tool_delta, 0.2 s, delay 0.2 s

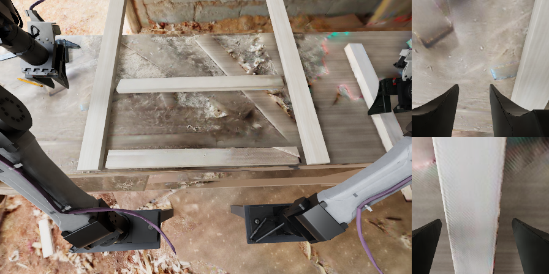R 611 543 290, -2 95 31, 100 0 8, 86. L -439 484 340, -10 97 20, 99 9 4, 38. Camera 566, 2 94 33, 100 -2 0

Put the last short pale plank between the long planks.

R497498503500500500501 L500500500500500500501
